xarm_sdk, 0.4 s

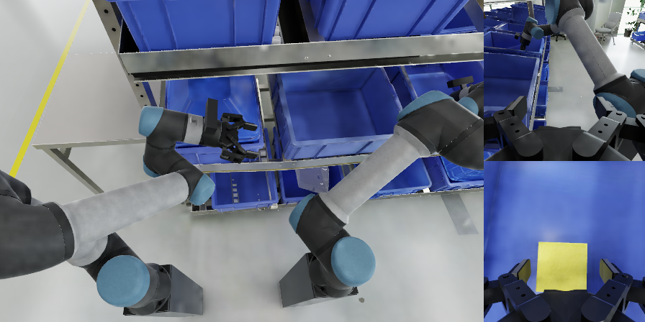R 629 -907 53, 46 9 -88, 18 -98 0, 84. L 315 -68 346, -5 -93 -35, -100 5 0, 85. Camera -110 -1 964, 51 -3 -86, -8 -100 -1
right.set_servo_cartesian([629.3, -907.2, 53.3, -179.8, -27.8, 10.3])
right.set_gripper_position(845)
left.set_servo_cartesian([314.8, -67.9, 345.6, 179.9, -69.4, -92.8])
left.set_gripper_position(847)

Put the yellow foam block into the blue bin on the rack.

right.set_servo_cartesian([581.2, -909.2, 135.8, -180.1, -35.4, 10.2])
left.set_servo_cartesian([315.0, -68.0, 345.8, 179.8, -69.4, -92.7])
left.set_gripper_position(850)
